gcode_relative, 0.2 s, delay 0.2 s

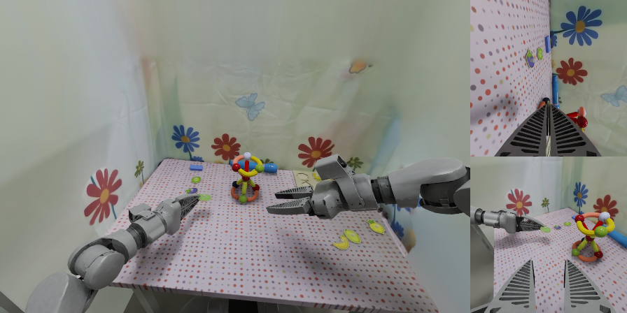R 275 -94 180, 39 74 -55, 86 -51 -8, 59. L 380 166 91, 85 -44 -30, 28 -11 95, 3. Base. Camera -116 25 587, 84 0 -54, 0 -100 0

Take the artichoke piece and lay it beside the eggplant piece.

T1 G91 G1 X-1.1 Y0.3 Z-0.2 A0.1 B0.0 C0.1 S60.4
T2 G91 G1 X9.5 Y22.2 Z-10.2 A1.4 B1.5 C3.8 S0.0
